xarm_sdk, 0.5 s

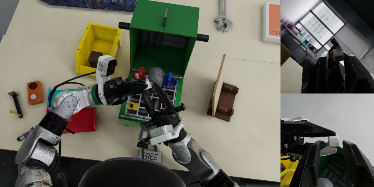R 291 -3 224, 63 57 52, 26 -80 55, 26. L 300 11 231, 9 -89 46, -63 30 71, 16. Camera 81 -3 683, 40 4 -92, 11 -99 0
right.set_servo_cartesian([290.6, -3.2, 223.6, 46.2, -40.7, 164.0])
right.set_gripper_position(267)
left.set_servo_cartesian([300.3, 11.4, 230.8, 57.4, -32.3, 24.4])
left.set_gripper_position(171)

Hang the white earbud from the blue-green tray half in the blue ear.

right.set_servo_cartesian([291.8, -3.3, 224.9, 46.0, -40.6, 164.0])
right.set_gripper_position(47)
left.set_servo_cartesian([300.4, 11.7, 230.5, 57.4, -32.2, 24.4])
left.set_gripper_position(20)
